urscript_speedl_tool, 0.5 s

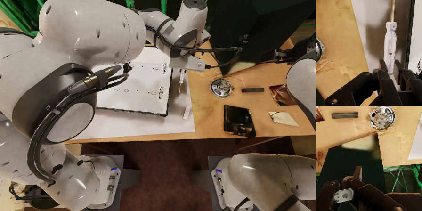R 361 459 335, -2 89 46, -100 -4 3, 89. L 93 669 455, 0 100 3, -98 0 18, 18. Camera 833, -4 93 38, 100 4 0

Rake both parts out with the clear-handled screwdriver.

speedl(in_tool([0.000, 0.000, 0.000, 0.00, 0.00, 0.00]), a=5) # right
rq_move(1) # right
speedl(in_tool([-0.233, 0.368, 0.003, -0.15, -0.21, -0.79]), a=5) # left
rq_move(255) # left
